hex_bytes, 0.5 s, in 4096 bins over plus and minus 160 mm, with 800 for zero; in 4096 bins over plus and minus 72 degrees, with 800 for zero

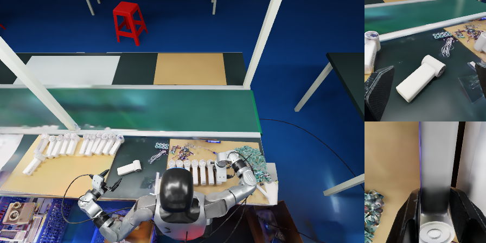R 178 1093 386, 0 100 1, -100 0 0, 27. L -371 986 325, 51 25 83, 86 -4 -51, 82. Camera 1132, -2 84 55, 100 2 0

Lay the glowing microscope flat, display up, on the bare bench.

8147E96FC8117FE801FFF86D8368E882E7B08D92D0
